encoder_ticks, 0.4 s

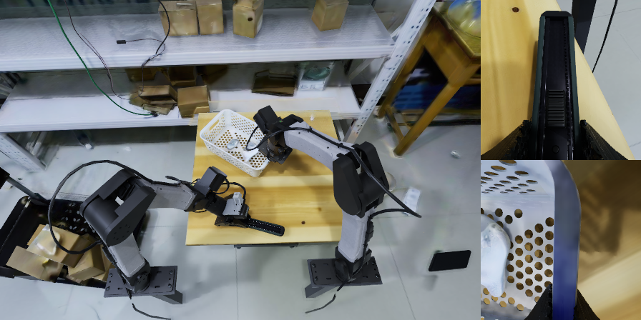R joints 30 110 86 -49 9 67, 384 -122 99, 33 0 -95, -60 -77 -21, 11. L joints -43 102 42 0 48 52, 163 -16 43, -27 -78 -57, -94 33 1, 34. Camera -146 0 876, 55 -1 -83, -4 -100 -2
2389,3296,3025,1489,2155,2816,11,1563,3209,2529,2048,2599,2641,34

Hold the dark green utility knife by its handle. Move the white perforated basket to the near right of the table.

2260,3191,2884,1545,2081,2606,0,1732,3195,2535,1861,2653,2838,0
